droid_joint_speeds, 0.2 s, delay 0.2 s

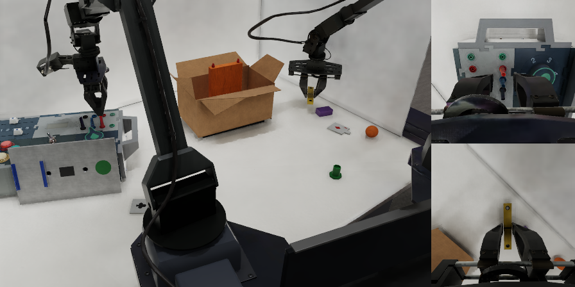R joints 6 31 8 -17 42 54, 477 -276 52, 19 -16 -97, -59 -81 1, 18. L joints 7 26 -6 0 69 -72, 465 350 143, -1 0 -100, -98 21 1, 28. Camera -395 415 586, 76 -33 -56, -39 -92 0

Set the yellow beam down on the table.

[0.10, -0.33, 0.41, -0.03, 0.06, 0.18, 0.93, 0.00, 0.00, 0.00, 0.00, 0.00, 0.00, 0.58]
